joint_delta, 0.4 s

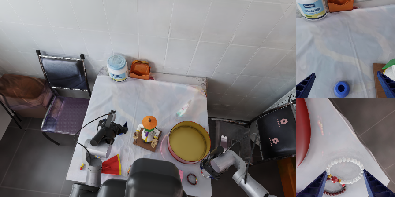R joints -14 -81 32 -114 -71 69 -19, 232 -367 53, 0 0 -100, -60 -80 0, 61. L joints -9 8 6 -138 14 84 93, 442 205 222, 81 -15 -57, -18 -98 0, 103. Camera 28 0 1264, 49 3 -87, 11 -99 2

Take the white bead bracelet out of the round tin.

R509543505532537500472493
